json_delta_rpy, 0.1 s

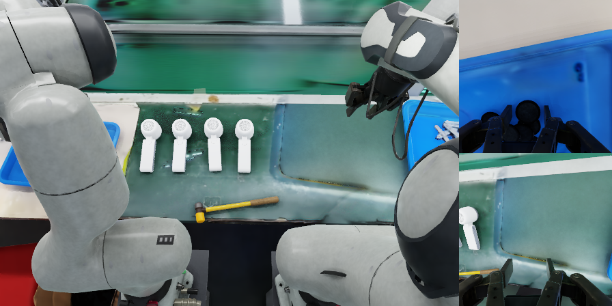R 378 -313 231, 0 17 -98, 1 -98 -17, 53. L 389 517 17, -10 3 -99, -26 -96 0, 51. Camera -99 -5 907, 47 3 -88, 2 -100 -2

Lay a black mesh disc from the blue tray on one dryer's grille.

{"left": {"position": {"x": 0.0, "y": -0.8, "z": 1.4}, "grip": 0.11}}
